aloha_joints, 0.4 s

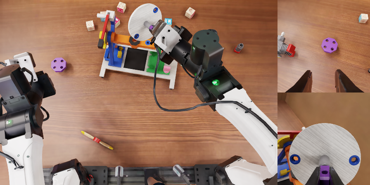R joints 26 81 59 9 -14 -31, 399 -10 313, 75 63 -21, 64 -61 46, 11. L joints 17 57 51 -36 0 -1, 296 342 233, 72 21 -66, 29 -96 1, 29. Camera 37 35 886, 30 0 -95, -1 -100 -1
[0.288, 0.995, 0.895, -0.625, 0.001, -0.014, 0.31, 0.452, 1.419, 1.037, 0.162, -0.242, -0.547, 0.12]

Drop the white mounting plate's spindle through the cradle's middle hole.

[0.077, 1.299, 1.335, -0.967, 0.202, 0.198, 0.32, 0.567, 1.476, 0.755, 0.595, -0.276, -0.592, 0.00]
